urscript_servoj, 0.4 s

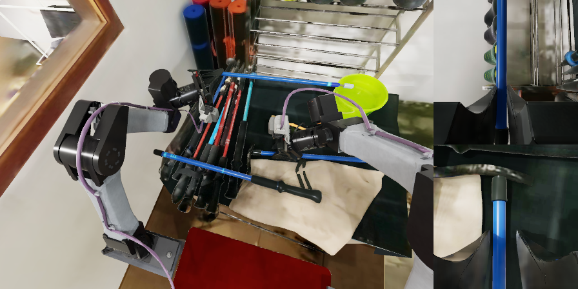R joints 25 125 84 -25 -51 -61, 371 -12 19, -10 81 -57, 99 13 0, 30. L joints 1 120 62 58 57 90, 531 192 169, 55 -84 0, 0 0 -100, 10. Camera 84 22 644, 39 22 -89, 26 -96 -13
servoj([0.4352, 2.1903, 1.4678, -0.4375, -0.8948, -1.0674]) # right
rq_move(166) # right
servoj([0.0120, 2.1004, 1.0883, 1.0181, 1.0005, 1.5697]) # left
rq_move(226) # left

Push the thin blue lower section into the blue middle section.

servoj([0.4341, 2.1934, 1.4587, -0.4386, -0.8892, -1.0715]) # right
rq_move(178) # right
rq_move(255) # left
